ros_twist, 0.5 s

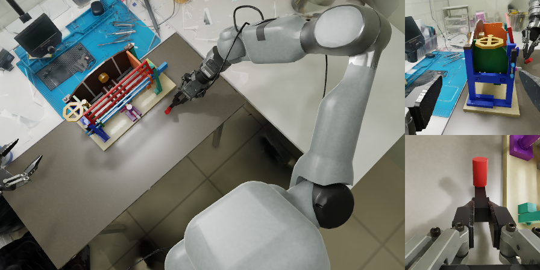R 480 -107 49, 11 66 -74, 89 27 37, 17. L 524 329 212, 40 -90 -17, -91 -41 0, 80. Camera 98 34 1074, 22 -14 -96, -55 -84 0

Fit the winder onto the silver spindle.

right_twist: {linear: {x: -0.008, y: 0.097, z: 0.004}, angular: {x: -0.49, y: -0.53, z: 0.88}}
right_gripper: {position: 0.000}
left_twist: {linear: {x: 0.000, y: 0.000, z: 0.000}, angular: {x: 0.00, y: 0.00, z: 0.00}}
left_gripper: {position: 0.081}
